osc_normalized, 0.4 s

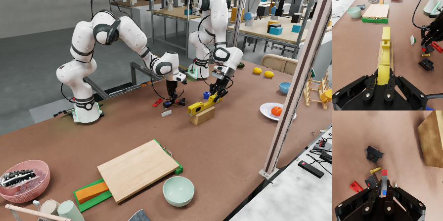R 246 -16 67, 1 2 -100, 96 -27 0, 18. L 463 154 118, 1 -57 -82, -100 -1 -1, 33. Camera 1270 -850 857, -67 51 -55, 61 79 -1

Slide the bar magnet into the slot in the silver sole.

[0.223, -0.112, 0.041, -0.018, 0.003, 0.155, 0.99, 0.000, 0.001, -0.004, 0.000, 0.000, 0.000, 1.00]
